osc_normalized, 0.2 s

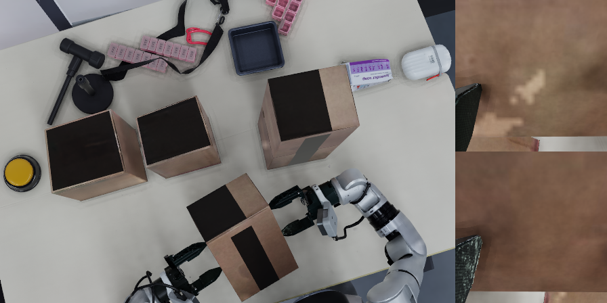R 225 -10 163, -13 99 -5, 65 12 75, 82. L 196 145 164, 24 -97 -3, -65 -14 -74, 82. Camera 200 105 1547, 14 -5 -99, -33 -94 0

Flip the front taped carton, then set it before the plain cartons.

[0.094, 0.101, 0.101, -0.075, -0.131, -0.112, -1.00, 0.087, 0.082, 0.096, 0.120, -0.102, 0.168, -1.00]
